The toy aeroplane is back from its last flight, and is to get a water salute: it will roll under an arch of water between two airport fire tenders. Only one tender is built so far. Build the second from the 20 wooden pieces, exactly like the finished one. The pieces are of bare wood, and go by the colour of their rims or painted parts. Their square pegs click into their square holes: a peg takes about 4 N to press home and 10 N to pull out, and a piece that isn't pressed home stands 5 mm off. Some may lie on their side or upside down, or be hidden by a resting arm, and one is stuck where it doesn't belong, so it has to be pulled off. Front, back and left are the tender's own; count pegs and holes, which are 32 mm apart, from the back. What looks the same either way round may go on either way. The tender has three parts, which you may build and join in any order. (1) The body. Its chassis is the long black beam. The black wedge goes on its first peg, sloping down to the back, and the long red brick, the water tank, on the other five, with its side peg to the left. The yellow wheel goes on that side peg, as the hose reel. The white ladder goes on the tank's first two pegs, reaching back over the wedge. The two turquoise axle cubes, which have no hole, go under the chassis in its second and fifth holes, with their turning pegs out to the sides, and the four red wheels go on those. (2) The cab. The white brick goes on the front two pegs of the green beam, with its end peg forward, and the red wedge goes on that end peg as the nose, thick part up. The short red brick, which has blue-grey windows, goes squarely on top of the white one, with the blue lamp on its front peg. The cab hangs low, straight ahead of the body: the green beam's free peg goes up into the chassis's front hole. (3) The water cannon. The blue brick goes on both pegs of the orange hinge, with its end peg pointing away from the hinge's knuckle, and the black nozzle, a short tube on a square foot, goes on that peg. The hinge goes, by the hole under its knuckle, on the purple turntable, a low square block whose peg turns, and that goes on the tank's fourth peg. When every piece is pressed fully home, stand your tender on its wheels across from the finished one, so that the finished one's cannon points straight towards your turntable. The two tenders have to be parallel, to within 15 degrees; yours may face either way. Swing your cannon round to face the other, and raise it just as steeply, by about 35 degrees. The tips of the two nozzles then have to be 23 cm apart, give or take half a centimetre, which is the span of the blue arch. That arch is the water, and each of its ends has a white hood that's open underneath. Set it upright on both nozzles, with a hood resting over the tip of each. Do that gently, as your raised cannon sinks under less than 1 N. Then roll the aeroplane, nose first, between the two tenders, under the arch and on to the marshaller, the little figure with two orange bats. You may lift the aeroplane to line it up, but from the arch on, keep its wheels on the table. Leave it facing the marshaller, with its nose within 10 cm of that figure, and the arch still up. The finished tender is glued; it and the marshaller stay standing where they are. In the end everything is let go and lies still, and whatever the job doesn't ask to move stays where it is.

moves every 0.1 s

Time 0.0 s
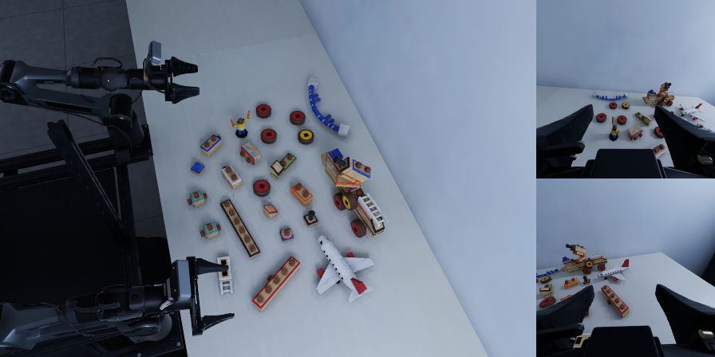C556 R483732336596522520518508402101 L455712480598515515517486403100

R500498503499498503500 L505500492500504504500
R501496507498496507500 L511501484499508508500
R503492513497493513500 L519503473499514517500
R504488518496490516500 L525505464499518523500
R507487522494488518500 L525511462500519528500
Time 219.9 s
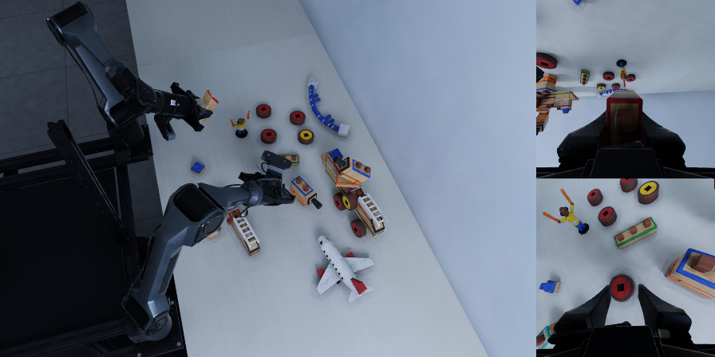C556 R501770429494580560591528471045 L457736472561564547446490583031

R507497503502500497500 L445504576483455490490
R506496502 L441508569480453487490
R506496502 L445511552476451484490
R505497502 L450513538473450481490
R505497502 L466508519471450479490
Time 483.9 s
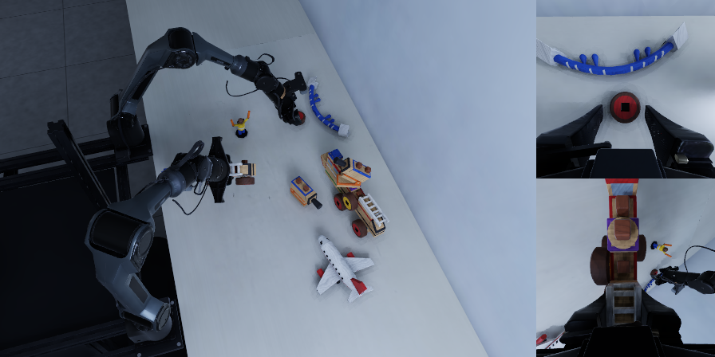C556 R478741421528581552495447585032 L528774502546588512524501403069

L510512502
L508507501
L505502500
L503499500
L503498500
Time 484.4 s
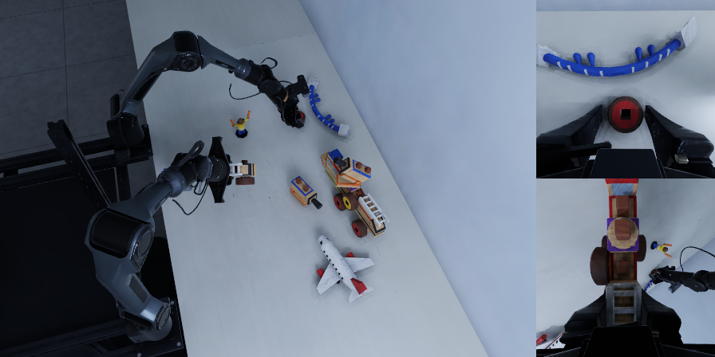C556 R478741421528581552495447585032 L530778503546588512524501403069

L502498500
L502498500500500499474
L502499499500500499474
L501499500500500499486
L501499500500501500492
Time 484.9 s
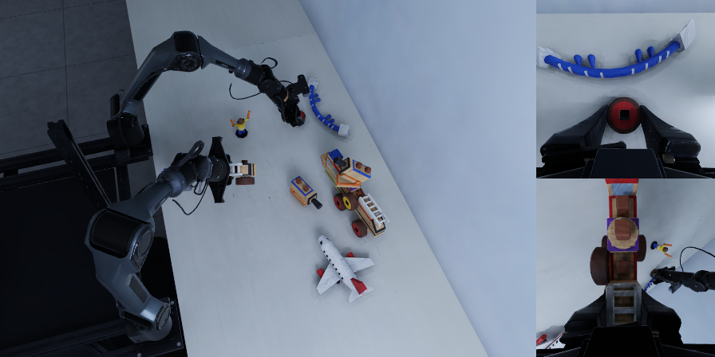C556 R478741421528581552495447585032 L530777503547587512524501403051

L500499499500501500492
L500499499500500500492
hold
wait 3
L499495500
L499489500
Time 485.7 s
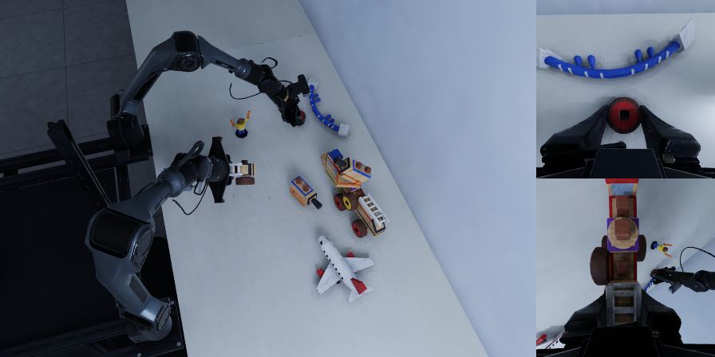C556 R478741421528581552495447585032 L530777503547587512524501403051

L495474490496497500490
L492459479491494500490
L483451461483487501490
L474453444476483502490
L465458433471481505490
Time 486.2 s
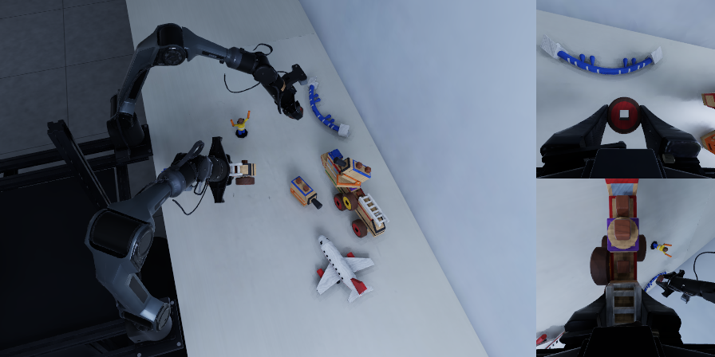C556 R478741421528581552495447585032 L526760492546589504539484409051

L460463430469481507490
L456464432469482508490
L454465433470482509490
L451466435470484511490
L449467436471485512490
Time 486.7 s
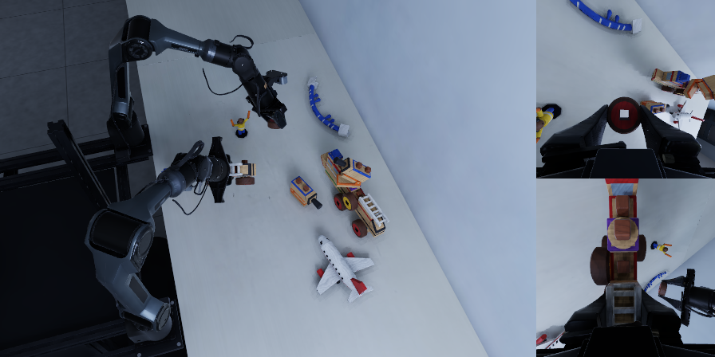C556 R478741421528581552495447585032 L509744466541589479563456436051

L446469437471487513490
L444470438472488514490
L443472440474490515490
L443474442475491516490
L455484451481494513490
